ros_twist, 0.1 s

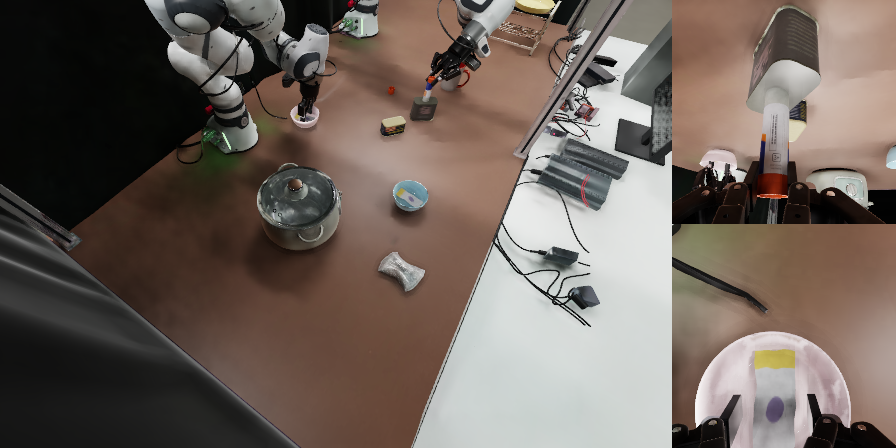R 167 -292 39, -19 -6 -98, -17 99 -2, 57. L 567 4 168, -36 -66 -65, 89 -46 -3, 26. Camera 836 -1125 857, -29 46 -84, 85 53 0

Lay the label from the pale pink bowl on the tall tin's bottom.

right_twist: {linear: {x: -0.007, y: -0.001, z: -0.013}, angular: {x: 0.00, y: 0.02, z: -0.02}}
right_gripper: {position: 0.057}
left_twist: {linear: {x: 0.000, y: 0.000, z: 0.000}, angular: {x: 0.00, y: 0.00, z: 0.00}}
left_gripper: {position: 0.000}
